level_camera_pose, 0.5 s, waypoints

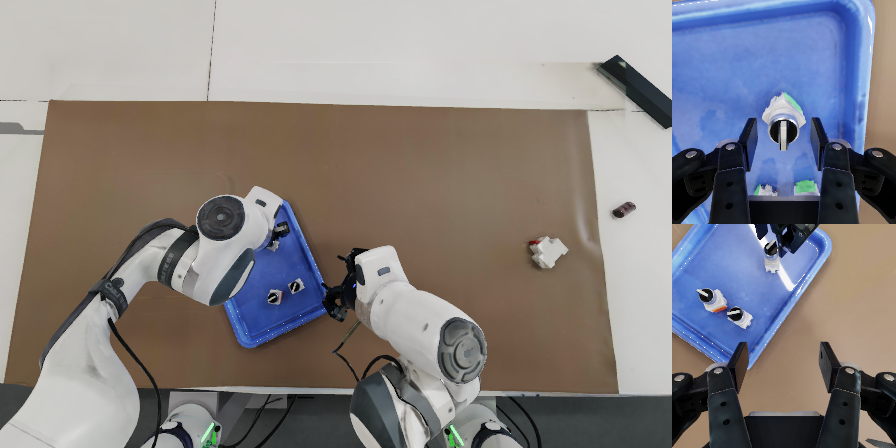R 9 659 -3, -40 88 25, 51 -1 86, 62. L -162 792 79, -1 100 0, 95 0 31, 45. Camera 870, 2 99 15, 100 -2 0
R502665249460588525551499586062 L460698270499600500595500531045

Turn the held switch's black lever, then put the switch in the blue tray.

L459676270
